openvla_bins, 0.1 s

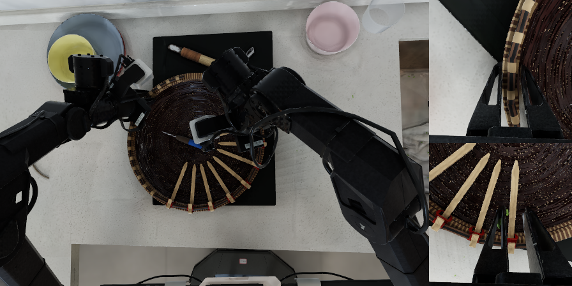R 43 -32 613, -16 12 98, -27 -96 8, 17. L -156 -109 683, 41 -29 87, 71 69 -11, 14. Camera 706, -10 -5 -99

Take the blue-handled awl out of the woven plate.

118 129 131 130 123 144 87 128 128 128 128 128 128 0
